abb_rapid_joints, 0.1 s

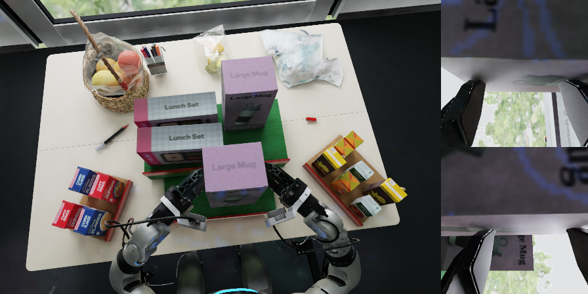R joints -31 -54 -10 -33 -11 -2 46, 312 -102 311, 73 68 -2, 2 0 100, 62. L joints -42 46 -1 -36 18 4 -47, 312 40 309, 66 -75 -3, -5 0 -100, 62. Camera 177 5 926, 31 -1 -95, -9 -100 -1
T_ROB_R: MoveAbsJ [-30.6,-53.9,-10.1,-32.9,-11.0,-1.9,45.7], vmax, fine, tool0;
T_ROB_R: g_MoveTo 62.2;
T_ROB_L: MoveAbsJ [-42.4,45.7,-1.2,-35.8,17.7,4.1,-47.0], vmax, fine, tool0;
T_ROB_L: g_MoveTo 62.1;

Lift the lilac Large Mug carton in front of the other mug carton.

T_ROB_R: MoveAbsJ [-28.6,-56.8,-18.1,-31.9,-6.6,-4.3,48.4], vmax, fine, tool0;
T_ROB_R: g_MoveTo 61.8;
T_ROB_L: MoveAbsJ [-54.7,39.7,-14.0,-39.1,25.0,15.7,-48.7], vmax, fine, tool0;
T_ROB_L: g_MoveTo 61.7;
